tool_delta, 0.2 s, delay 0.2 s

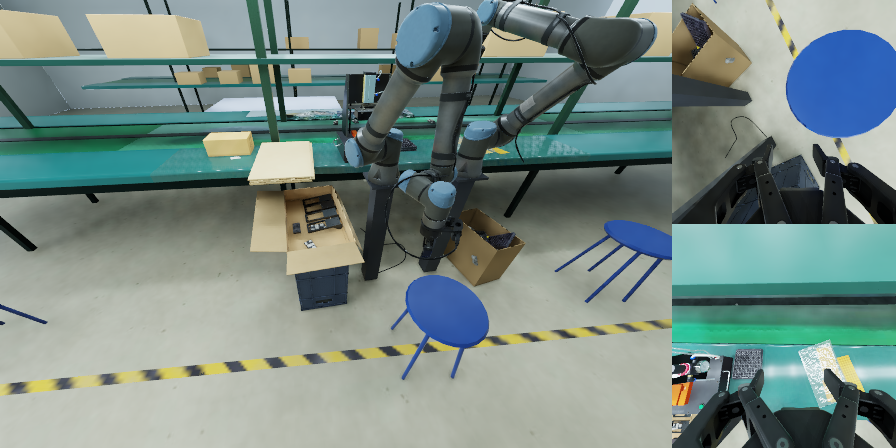R 652 101 1427, -8 89 45, 99 2 15, 88. L 364 643 633, 16 97 17, -32 21 -92, 62. Camera 1254, 0 63 78, 100 0 0

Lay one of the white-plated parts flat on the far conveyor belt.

L370553483487493517501
